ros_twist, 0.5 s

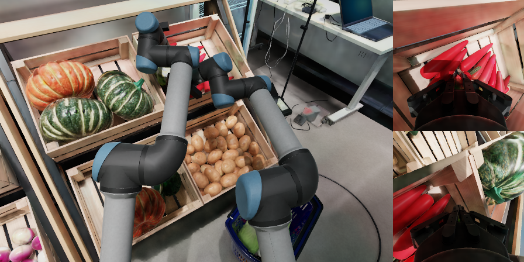R 750 340 842, 12 82 -55, -29 56 77, 1. L 915 356 892, 60 -9 -80, 6 -99 15, 16. Camera -70 142 1459, 69 6 -73, 8 -100 0

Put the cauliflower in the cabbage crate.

right_twist: {linear: {x: 0.007, y: 0.003, z: 0.000}, angular: {x: 0.00, y: 0.00, z: 0.00}}
right_gripper: {position: 0.000}
left_twist: {linear: {x: -0.004, y: -0.001, z: -0.004}, angular: {x: 0.00, y: 0.00, z: 0.00}}
left_gripper: {position: 0.016}
